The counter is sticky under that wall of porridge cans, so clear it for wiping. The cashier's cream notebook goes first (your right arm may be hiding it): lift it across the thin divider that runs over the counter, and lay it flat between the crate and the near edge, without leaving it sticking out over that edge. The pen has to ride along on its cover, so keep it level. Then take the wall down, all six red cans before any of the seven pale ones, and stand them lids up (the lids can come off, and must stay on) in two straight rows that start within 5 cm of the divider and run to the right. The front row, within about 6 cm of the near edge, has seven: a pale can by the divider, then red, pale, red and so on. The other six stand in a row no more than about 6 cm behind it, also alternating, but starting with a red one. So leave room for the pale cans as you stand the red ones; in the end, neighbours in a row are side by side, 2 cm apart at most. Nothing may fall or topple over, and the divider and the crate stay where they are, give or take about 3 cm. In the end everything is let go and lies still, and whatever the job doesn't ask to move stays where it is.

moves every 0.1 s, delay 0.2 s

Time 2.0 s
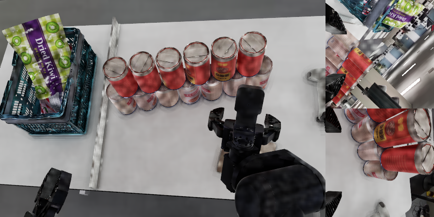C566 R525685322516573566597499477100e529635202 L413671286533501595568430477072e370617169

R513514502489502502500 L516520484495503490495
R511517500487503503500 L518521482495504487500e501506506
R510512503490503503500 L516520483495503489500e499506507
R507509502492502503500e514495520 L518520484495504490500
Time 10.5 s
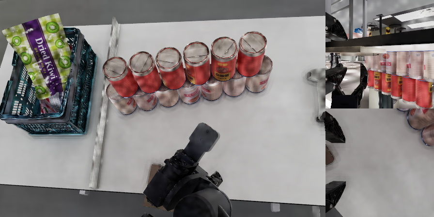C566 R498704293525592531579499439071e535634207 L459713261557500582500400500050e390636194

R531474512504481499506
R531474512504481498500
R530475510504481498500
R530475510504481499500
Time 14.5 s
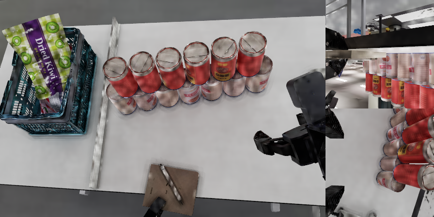C566 R540669307481585550593500537085e581579208 L467715271557501582500400501012e395638202

L500481500
L500472500
L501468499e472495490
L501470499e476495493
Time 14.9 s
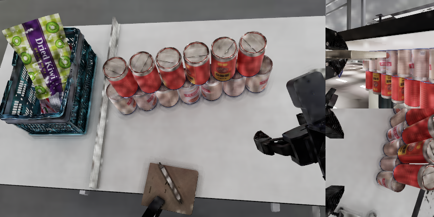C566 R540669307481585550593500537085e581579208 L467709271557501582501400501012e390637199

L504473499
L502481500
L500488500
L500495499
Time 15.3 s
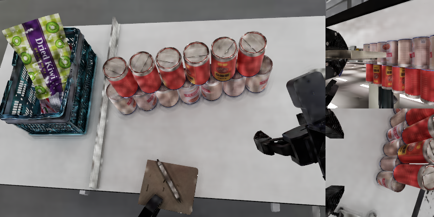C566 R540669307481585550593500537085e581579208 L467699271557501582500400501012e381636195

L500498499
hold
hold
L496499500
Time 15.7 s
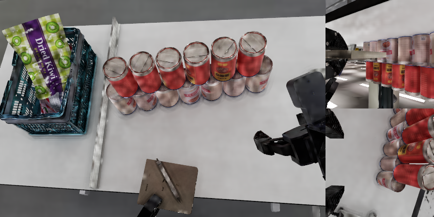C566 R540669307481585550593500537085e581579208 L467697271557501582500400501012e380635195

L493499501
L486500502
L479500503500499500490
L470500504500498500490
L466499504
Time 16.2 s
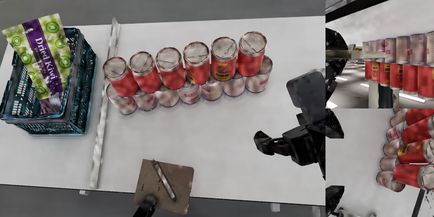C566 R540669307481585550593500537085e581579208 L463697271557501582500400501012e376634194

L476499503
L476499503501498500490
L471498503
L467502504
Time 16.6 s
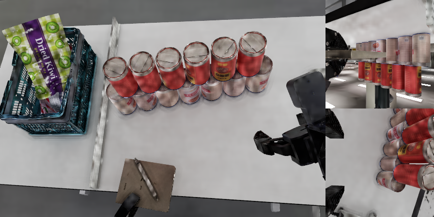C566 R540669307481585550593500537085e581579208 L452697272555501583500400501012e369632194

L467500505500498500490
L466499504
L468499503
L468499504500499500490
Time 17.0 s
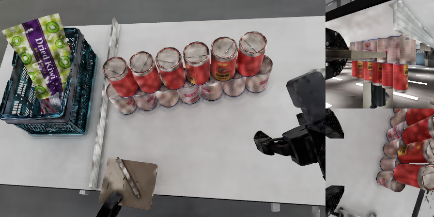C566 R540669307481585550593500537085e581579208 L439697273553500585500400500012e362629194

L466499504e486490496
L468500504500498500490e488491496
L466500505
L465500504500498500490
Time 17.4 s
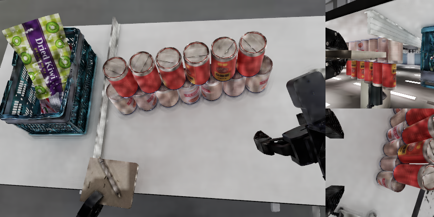C566 R540669307481585550593500537085e581579208 L426697274552500585500400500012e355625193

L466500504
L467500503
L465501504500498500490
L466501504
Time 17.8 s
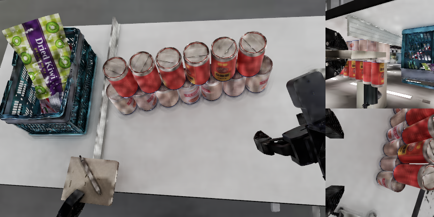C566 R540669307481585550593500537085e581579208 L413697275550500586499400500012e350622194

L467501503
L464501504499499501490
L466501504e493493499
L468504503500498500490e497497500
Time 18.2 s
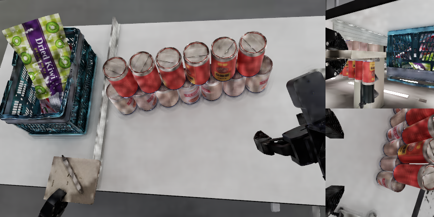C566 R540669307481585550593500537085e581579208 L400697276549500587499400500012e345619196

L464507504
L475507504
L478511504
L477515503500499500490
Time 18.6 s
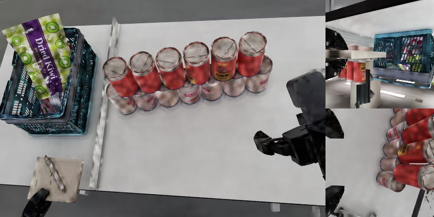C566 R540669307481585550593500537085e581579208 L387699277547500588499400501012e343617197

L482513503
L489514503
L493517502
L492517502
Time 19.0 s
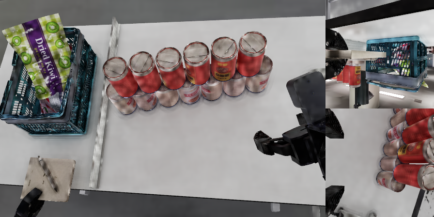C566 R540669307481585550593500537085e581579208 L380703278547500588500400500012e345620200

L493514502
L495512501
L497511501
L498509501
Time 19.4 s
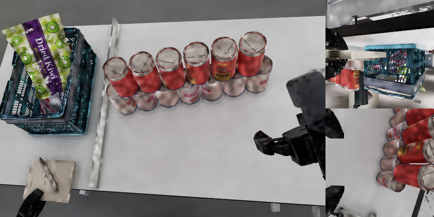C566 R540669307481585550593500537085e581579208 L378709278547500588499400500012e349625204

L498506502
L498505501
L498506501
L498507501
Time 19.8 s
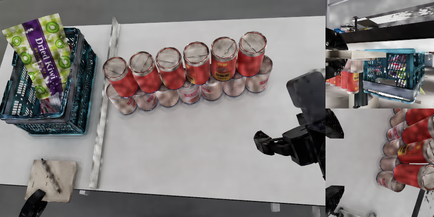C566 R540669307481585550593500537085e581579208 L377712278547500588500400501012e353628207

L498505501
L499503501
hold
hold
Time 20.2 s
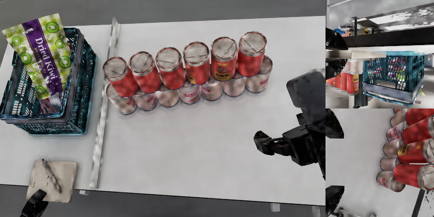C566 R540669307481585550593500537085e581579208 L377715278547500588500400501012e355630209

hold
hold
L499500501500499500520
L499500500500499500520
L500500500500500500517
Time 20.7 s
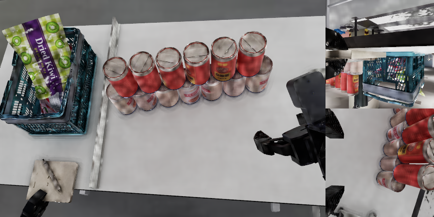C566 R540669307481585550593500537085e581579208 L377715278547500588500400501013e356630209

L500501500500500500507
hold
hold
hold
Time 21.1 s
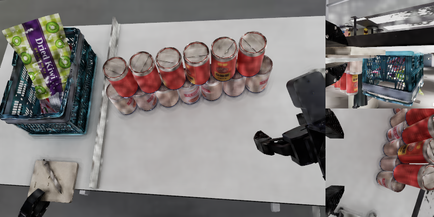C566 R540669307481585550593500537085e581579208 L377715279546500589499400500031e356630209

hold
L499500497
L499500494499499501500
L499501487498496501513
L498500482498494501513
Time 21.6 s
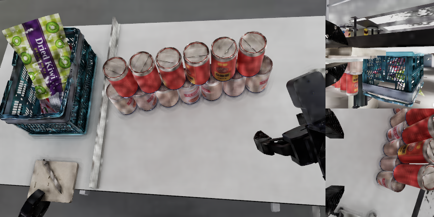C566 R540669307481585550593500537085e581579208 L377715278546501589500400501031e356630208

L500502480496491502518
L500504481494489503512
L504506485492488502509
L504508491490486502500
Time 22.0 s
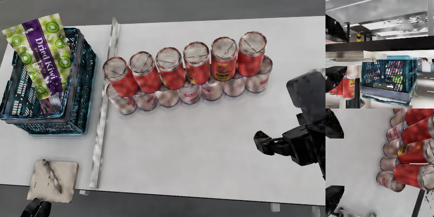C566 R540669307481585550593500537085e581579208 L377716271537507593503400506048e354627200

L506508497490486502500
L508508499490486502500
L506506505492488501500
L506503508493491500500
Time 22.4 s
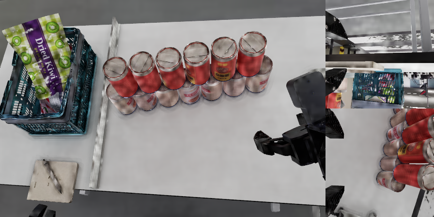C566 R540669307481585550593500537085e581579208 L378721268518523596504403522054e355623190

R500499503500498500500 L502501514496495500500
R500499506500496500500 L502499518499497500500
R501497515501493499500 L501499523e506506503
R500495520501489499500 L501498527e506506505
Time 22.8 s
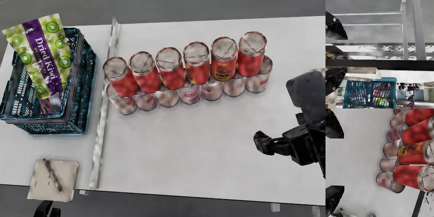C566 R540669307479585549592500538085e581578209 L380723271508532595502405532054e357623186

R501492528500485499500 L500498525
R502492534500483499500 L500498523
R504492537501481499500 L501498517
R504494534500481499500 L500498513
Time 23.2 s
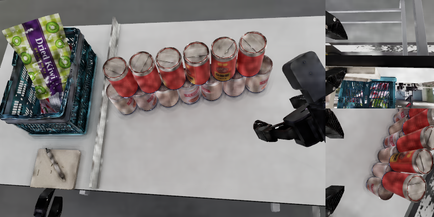C566 R538666316470584545584501554085e582569221 L381723280507532595502405532054e359625189

R505499520499489498500 L500499508
R504497522500489498500 L500499503
R500494528500484500500 L499499499
R502493525501489499500
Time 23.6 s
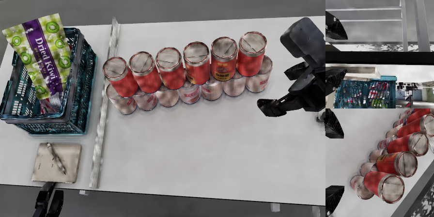C566 R539664328461584537569500572085e579558239 L381723284507531595502405531054e359626190

R504496524500489499500 L499497492
R501495528499484499500 L498495486
R502494526501489498500 L498497488
R502496522501490499500 L497490485
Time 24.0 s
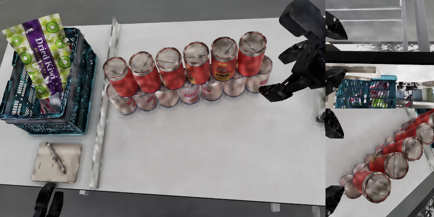C566 R538661337454584528554501584085e573556251 L381722282507531595502405531054e358625189

R501496521500487500500 L496484481
R501494525501489499500 L497486479
R502497518501492499500 L498487485
R501499513500494500500 L498487489
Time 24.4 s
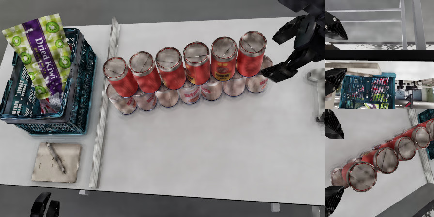C566 R538659346450584520538500592085e566557262 L381719274507531595502405531054e356621184

R500499511500495500500 L498488491
R500498510501496500500 L498490493
R500498508501497500500 L498492495
R500499506 L498494496
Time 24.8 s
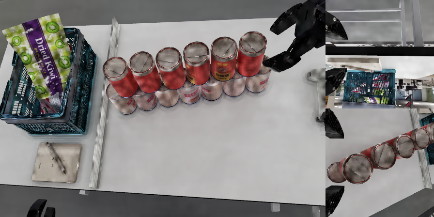C566 R538658351449584516530500595085e562561268 L380714270507531595502405531054e354617181

R498498506500498500500 L498494497
R498498506500497500500 L498493497
R498498507501497500500 L498493496e500494492
R499499505 L499495497e502496493
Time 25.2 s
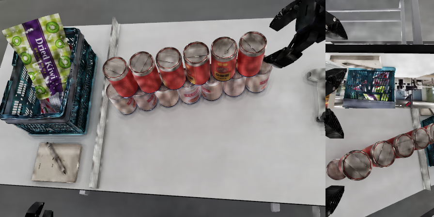C566 R538657353449585514527500596085e560563270 L380712268507531595502405531054e353615179

R499499503 L498498499
R498499501 L499498501
R498499501
R498499501
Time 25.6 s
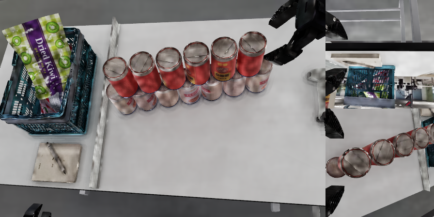C566 R539657354449585514525499597085e558564271 L380710267507531595502405531054e353614177

R499498502
R499499501
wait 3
R497504501
R495509502
R489521504
R485529505
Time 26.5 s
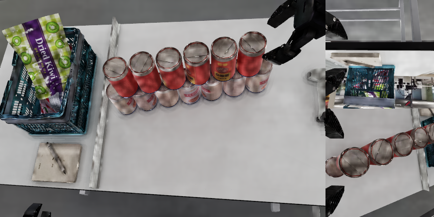C566 R537658355448584514525499597085e558565272 L380710267507531595502405531054e353614177

R489522501
R491519501
R491518503
R490516501
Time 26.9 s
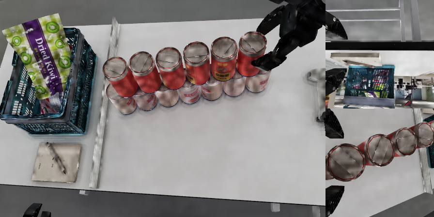C566 R533666357448584514525499597085e554570275 L380710267507531595502405531054e353614177

R496510500
R498506501
R499504500499500500463
R499502500499499500463
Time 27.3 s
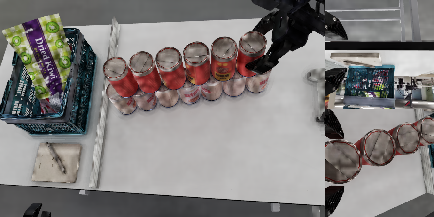C566 R530671357448584514525499597085e551574276 L380710267507531595502405531054e353614177

R500501500500500500469
R500501499500500500484
R501501499500500500484
R501501499500500500484
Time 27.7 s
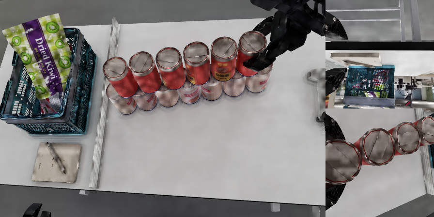C566 R529671358448584514524499597064e550575276 L380710267507531595502405531054e353614177

R502499499
R503496499
R506489500
R507482502
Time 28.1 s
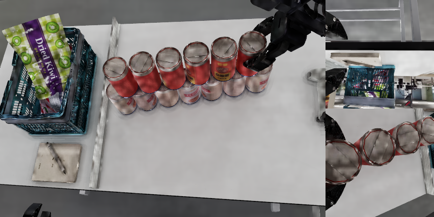C566 R529671357448584513524499597064e551574276 L380710267507531595502405531054e353614177

R506481504
R504484503
R502491501
R501495502
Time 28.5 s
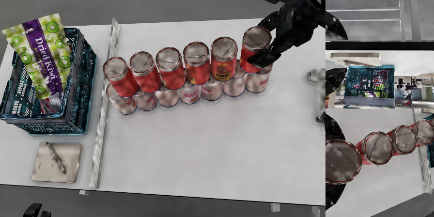C566 R531666357448584513524500597064e553571275 L380710267507531595502405531054e353614177

R501498501
R501498502
R501498502
R501498502
hold
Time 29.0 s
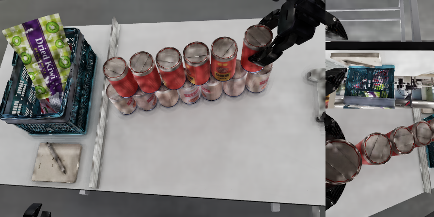C566 R532665357448584513524500597064e553570275 L380710267507531595502405531054e353614177

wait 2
R499499496
R498499492
R498500480499499500490
R497500471499498500490
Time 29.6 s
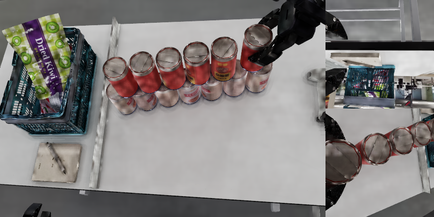C566 R531665357448584514524499597064e554569274 L380710267507531595502405531054e353614177

R496502465500497500490
R495503463
R495503464499498500490
R495505465499497500490
